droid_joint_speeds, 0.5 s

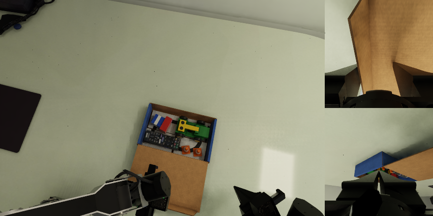R joints -2 41 18 -31 -31 -35, 196 -208 117, 51 49 -71, -69 72 0, 0. L joints -61 88 45 -29 9 27, 121 14 69, 1 -34 -94, 100 0 1, 48. Camera 155 0 771, 34 9 -94, 24 -97 -1

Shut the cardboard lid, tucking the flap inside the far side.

[0.00, 0.00, 0.00, 0.00, 0.00, 0.00, 1.00, 0.02, -0.14, 0.21, -0.24, -0.23, 0.11, 0.28]
